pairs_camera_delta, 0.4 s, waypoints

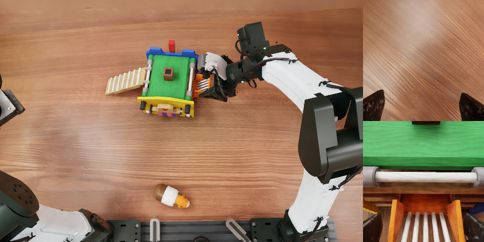R 66 -109 776, -73 16 67, 10 -94 33, 74. L -454 -9 693, -13 13 98, 76 -62 18, 72. Camera 786, -4 -33 -94

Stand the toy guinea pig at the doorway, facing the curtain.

R: position x=+28 y=-12 z=-41 rotation rx=+0.7 ry=+0.7 rz=-0.1 grip=+1 | L: grip=-1
